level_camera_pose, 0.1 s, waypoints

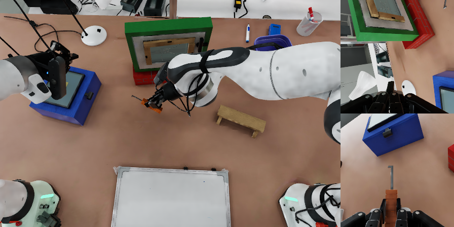R -85 809 380, -74 66 -9, 26 41 87, 21. L -322 592 451, 35 59 73, -25 81 -53, 0. Camera 927, 1 93 38, 100 -1 0
R479702345426566491526541587021 L419648363535559573475581447000

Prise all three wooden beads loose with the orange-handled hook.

R473708347439579493516521596000 L420646360538556573474583450000
